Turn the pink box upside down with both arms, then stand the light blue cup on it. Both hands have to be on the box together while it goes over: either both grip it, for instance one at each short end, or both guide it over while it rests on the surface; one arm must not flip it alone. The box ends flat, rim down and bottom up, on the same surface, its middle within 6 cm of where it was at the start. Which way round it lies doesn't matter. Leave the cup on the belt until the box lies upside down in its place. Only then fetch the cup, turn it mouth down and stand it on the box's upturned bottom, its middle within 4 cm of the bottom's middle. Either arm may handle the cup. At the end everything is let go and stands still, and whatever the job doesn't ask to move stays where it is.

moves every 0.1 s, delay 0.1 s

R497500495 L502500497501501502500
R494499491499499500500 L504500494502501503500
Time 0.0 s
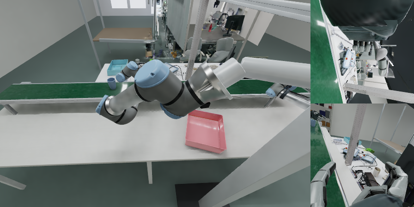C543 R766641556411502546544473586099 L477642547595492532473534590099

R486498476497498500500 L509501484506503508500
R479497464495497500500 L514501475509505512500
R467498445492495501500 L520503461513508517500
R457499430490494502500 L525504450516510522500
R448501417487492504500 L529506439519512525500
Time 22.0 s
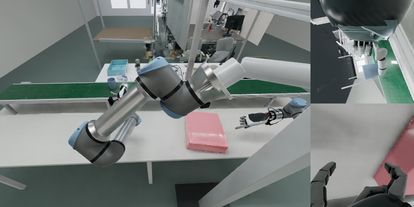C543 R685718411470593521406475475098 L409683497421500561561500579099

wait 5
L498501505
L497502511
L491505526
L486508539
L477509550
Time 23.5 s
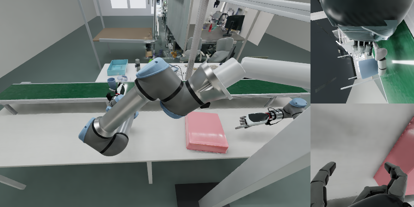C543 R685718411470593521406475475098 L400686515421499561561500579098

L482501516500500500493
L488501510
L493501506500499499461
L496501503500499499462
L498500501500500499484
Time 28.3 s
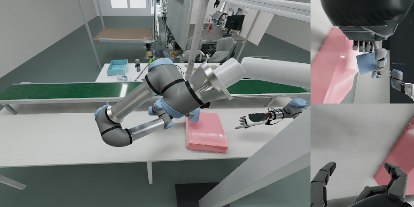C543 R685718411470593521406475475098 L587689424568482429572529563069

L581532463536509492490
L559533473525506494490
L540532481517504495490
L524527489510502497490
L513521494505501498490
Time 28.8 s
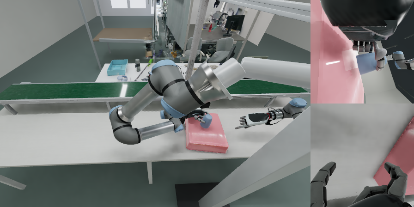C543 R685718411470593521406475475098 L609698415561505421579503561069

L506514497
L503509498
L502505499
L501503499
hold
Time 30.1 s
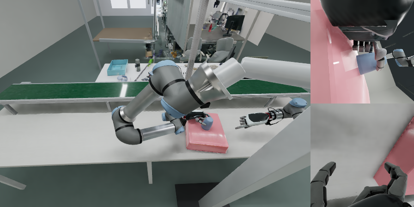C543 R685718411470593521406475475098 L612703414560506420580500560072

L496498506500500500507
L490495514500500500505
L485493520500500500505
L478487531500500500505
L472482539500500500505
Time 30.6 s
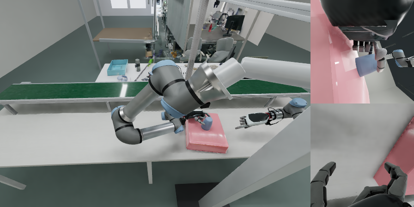C543 R685718411470593521406475475098 L610702416560506420580500560077

L469475544500500501505
L467469546500500501505
L470469542500500501505
L473470538500500500505
L479476529500500500505
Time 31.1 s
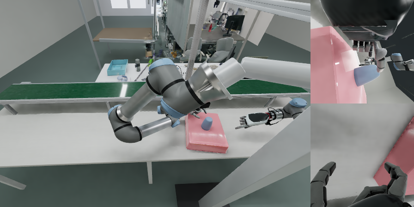C543 R685718411470593521406475475098 L601695428560507421580500560077

L484481522500500500505
L490488514500500500505
L494493508500500500505
L497496504500500500505
L498498502500500500505
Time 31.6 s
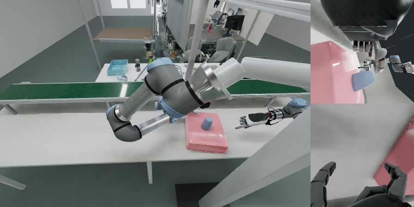C543 R685718411470593521406475475098 L596689434560507421580500561077

L499499501500500500505
L499499501500500500505
L500500500500500500505
L500500500500500500505
L500500500500500500505
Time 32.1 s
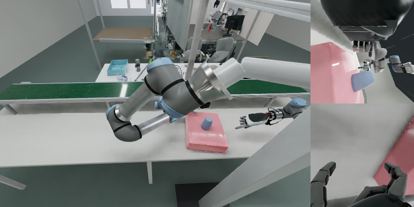C543 R685718411470593521406475475098 L596689435560507421580500561077

L500500500500500500505
L500500500500500500505
L500500500500500500505
L500500500500500500505
L500500500500500500505
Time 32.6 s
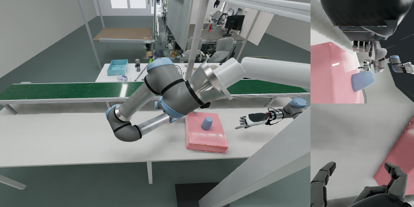C543 R685718411470593521406475475098 L596689435560507421580500561077

L500500500500500500505
L500500500500500500505
L500500500500500500505
L500500500500500500505
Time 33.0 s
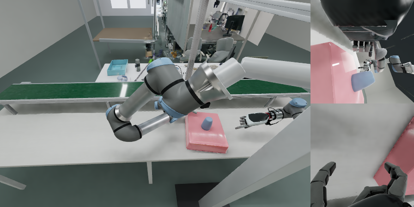C543 R685718411470593521406475475098 L596689435560507421580500561077

L500500500500500500505
done
